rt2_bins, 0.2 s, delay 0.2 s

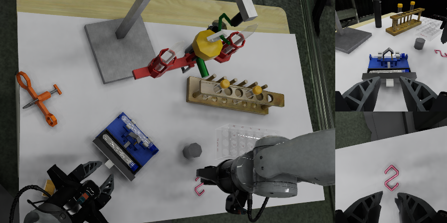R 199 -256 55, 0 0 -100, 20 98 0, 23. L 225 10 98, 53 -68 -51, -79 -62 1, 27. Camera 149 203 924, 22 -38 -90, -10 -93 37

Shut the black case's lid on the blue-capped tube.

0 128 128 128 128 128 128 177 127 128 121 130 129 129 169
